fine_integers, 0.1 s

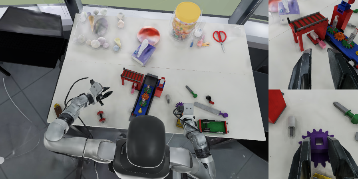R 275 -207 65, 84 8 -54, 11 -99 1, 22. L 295 176 157, 62 -68 -39, -74 -68 2, 21. Camera -41 37 993, 39 2 -92, 9 -100 2
27490,-20694,6478,-27193,-1567,-14840,2167,29499,17637,15730,21035,-9118,13873,2136

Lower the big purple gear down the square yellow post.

26429,-16869,7424,-26522,-3562,-13653,810,29503,17629,15737,21030,-9118,13878,2240
